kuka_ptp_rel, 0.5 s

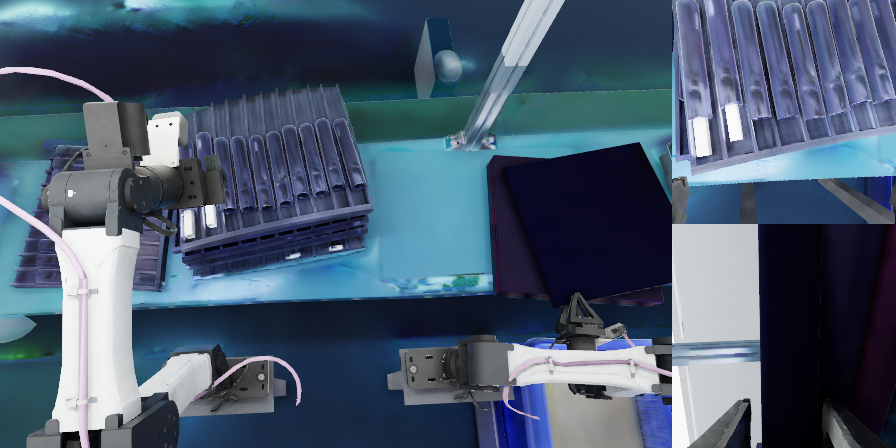R joints -96 154 55 20 -84 9, 134 -543 74, 99 -13 -11, -11 -3 -99, 31. L joints 2 71 84 -73 9 -3, 282 211 452, 50 -15 -85, -1 -99 17, 90. Camera -31 5 1065, 35 -2 -93, -5 -100 0

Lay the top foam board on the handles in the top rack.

R: PTP_REL {A1 -0.55, A2 -4.03, A3 -2.20, A4 -1.70, A5 -0.38, A6 -0.26}
R: GRIP(0.0)
L: PTP_REL {A1 -24.00, A2 0.28, A3 -11.44, A4 24.41, A5 4.66, A6 -29.39}
